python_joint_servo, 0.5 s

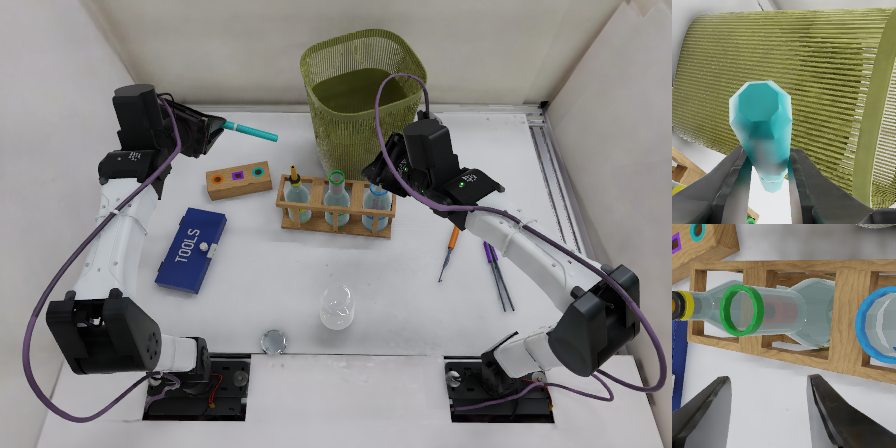R joints 34 82 72 -22 4 48, 352 -54 244, 74 41 -53, 0 -80 -60, 34. L joints 3 79 78 -26 13 -67, 421 256 310, 87 -18 -45, 37 -37 86, 15. Camera -167 14 940, 50 1 -87, 0 -100 -1
right.servo_j([0.585, 1.425, 1.260, -0.383, 0.076, 0.840])
right.gripper.move(0.034)
left.servo_j([0.049, 1.378, 1.357, -0.447, 0.230, -1.165])
left.gripper.move(0.015)

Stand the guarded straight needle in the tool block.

right.servo_j([0.271, 1.409, 1.189, -0.689, -0.116, 0.408])
left.servo_j([-0.058, 1.343, 1.219, -0.288, -0.041, -0.708])
left.gripper.move(0.000)
